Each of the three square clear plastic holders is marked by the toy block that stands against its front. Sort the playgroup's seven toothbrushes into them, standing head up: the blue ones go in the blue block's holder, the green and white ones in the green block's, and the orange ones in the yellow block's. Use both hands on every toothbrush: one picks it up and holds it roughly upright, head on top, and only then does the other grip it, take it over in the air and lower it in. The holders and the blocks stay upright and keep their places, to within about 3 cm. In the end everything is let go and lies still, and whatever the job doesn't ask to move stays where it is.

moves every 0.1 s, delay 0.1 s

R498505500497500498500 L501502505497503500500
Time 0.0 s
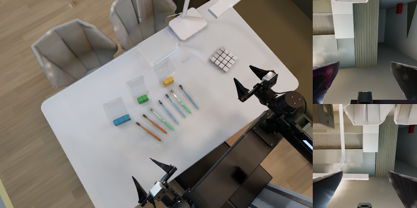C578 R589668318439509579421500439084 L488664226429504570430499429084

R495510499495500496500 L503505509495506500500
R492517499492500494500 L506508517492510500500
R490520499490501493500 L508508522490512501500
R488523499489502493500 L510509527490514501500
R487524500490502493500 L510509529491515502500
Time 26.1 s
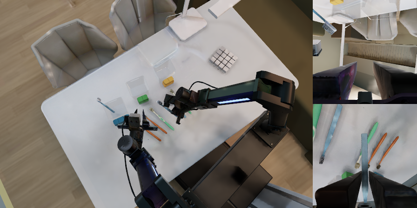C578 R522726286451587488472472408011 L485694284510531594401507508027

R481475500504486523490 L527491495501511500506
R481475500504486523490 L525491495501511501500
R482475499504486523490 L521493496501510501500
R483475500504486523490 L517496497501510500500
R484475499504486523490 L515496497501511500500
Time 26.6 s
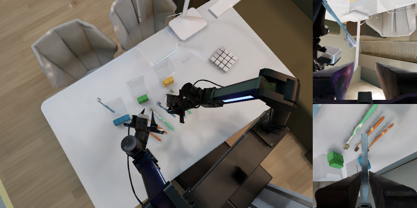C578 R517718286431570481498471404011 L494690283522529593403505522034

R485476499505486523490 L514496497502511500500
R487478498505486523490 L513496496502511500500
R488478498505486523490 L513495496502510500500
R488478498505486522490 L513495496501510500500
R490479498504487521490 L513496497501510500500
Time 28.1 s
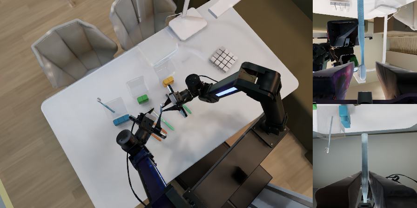C578 R507705285414524455546496411011 L504686281548525584413501549034

R500494499501498504490 L505498498
R500494500501498503490 L504498498
R500494500501498503490 L504498498
R500495500501498503490 L504498498
R500494499501498503490 L504498498
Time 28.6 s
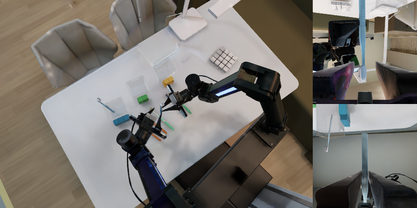C578 R507705285414523454546497412011 L504686281549525584413501550034

R500495499501498503490 L504499498
R500495500501499503490 L503499498
R500494500501499503490 L502500499
R500494500501499503490 L502500499
R500495499501498503490 L502500499
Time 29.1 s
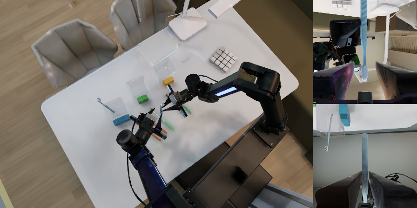C578 R507704285414523454547497412011 L505686281550524583414501551034

R500495500501498503490 L502500499
R500495500501499503490 L502500499
R500495500501499503490
R500495500501499503490
R500495499
R500496499
R500497499
R500497499
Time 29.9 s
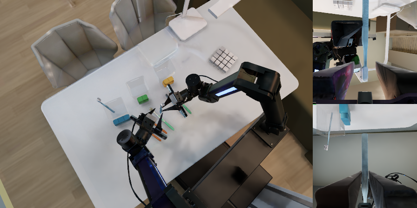C578 R507704285414522454547498412011 L505686281550524583414501551034

R500497499
R500497499
R501497499
R501498500
hold
hold
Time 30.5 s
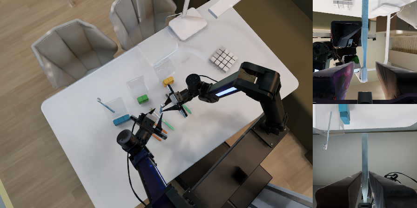C578 R507704285414522454547498412011 L505686281550524583414501551034

hold
L503500504
L506501508
L508503513499499501500
L507506516
L504505514
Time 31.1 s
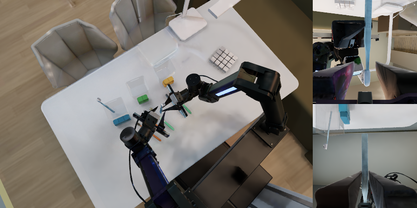C578 R507703285414521453547499412011 L509686284551525582415501553034

L501503512
L498501507500498501465
L498501504499498501465
L497501502499498501479
L499501501500499500494
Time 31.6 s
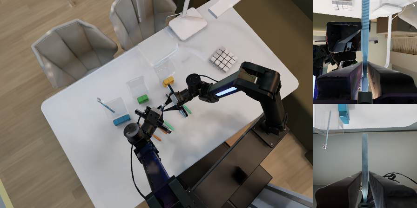C578 R508703285414521453548499412011 L510687287550526583414501552006

L499501501500499500494
L499501501500499500494
R499500501500500499526
R499500501500500500526 L499500501
R504500502500500500520
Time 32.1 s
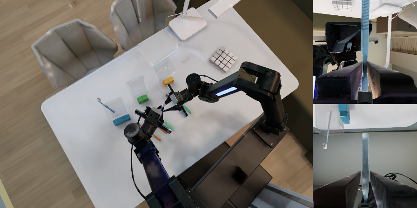C578 R507703285414521453548499412024 L510687287550525583414501552006

R509500504
R516504507499502495500 L494501502499496500494
R521506509498504492500 L488501504498493500494
R523513509497507486500 L479500506498489501494
R522518510496510483500 L471500508498487501494
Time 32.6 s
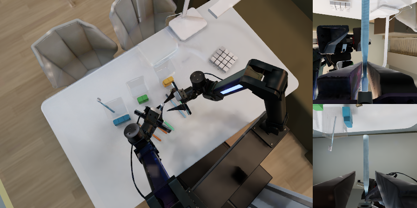C578 R513704289413526457543495410036 L508688288547527584412502548006

R520522509496511481500 L465499510498486501494
R519525508495511481500 L463500510498485500494
R519526507495511481500 L462501510498485500494
R519526507495512480500 L461501510498485500494
R519526507495512480500 L461500510498485501494
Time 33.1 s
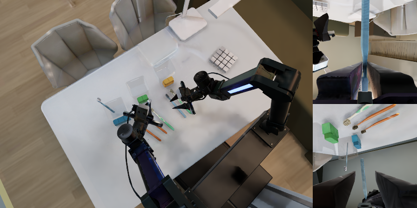C578 R522713293417548470523481405036 L493688291529530591404503529006

R519526507495512481500 L461500509498485501494
R519526506495512481500 L462501509497486500494
R519525507495512481500 L461502508497485500494
R519524507495512481500 L462503508497485500494
R518524506495512481500 L461503508497485500494
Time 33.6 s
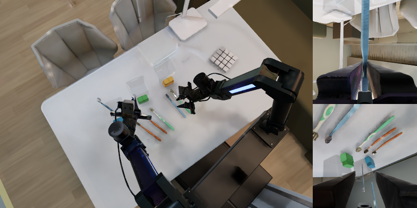C578 R530724297430569482498473404036 L477688296509533594400502509006

R519525506495512481500 L461502508497485500494
R519526505495512480500 L461502508498485500494
R518525504495511480500 L461502507498485500494
R516524503495512481500 L461502507497485500494
R514520501495512481500 L461503507497485500494
